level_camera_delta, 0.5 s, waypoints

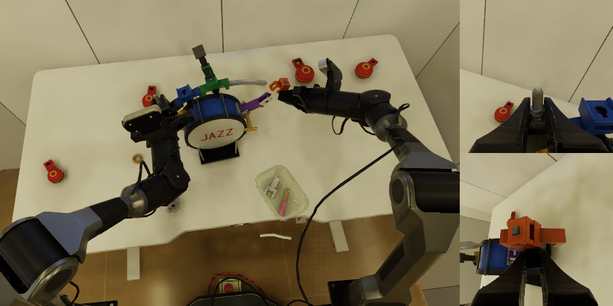R 135 703 488, -74 48 46, 61 78 17, 13. L -162 641 432, -19 16 97, 93 -28 23, 14. Camera 868, 0 90 43, 100 1 0

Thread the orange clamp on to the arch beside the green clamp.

R494483492502502493487 L500500500500500500486
